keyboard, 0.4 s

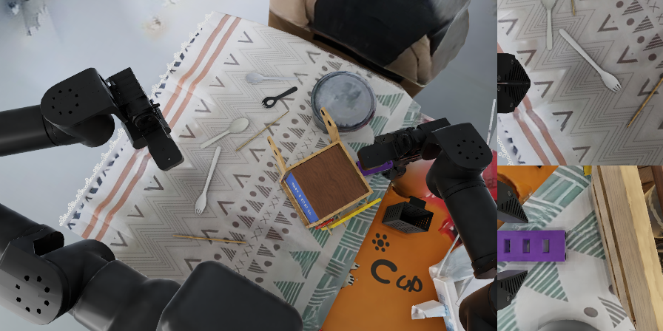R 359 1000 233, 1 100 0, -28 1 96, 62. L -203 869 239, 0 100 0, -87 0 -49, 0. Camera 1035, 0 98 21, 100 0 0

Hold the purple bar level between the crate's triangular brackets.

R> f13 s1 q1 j1 L> w1
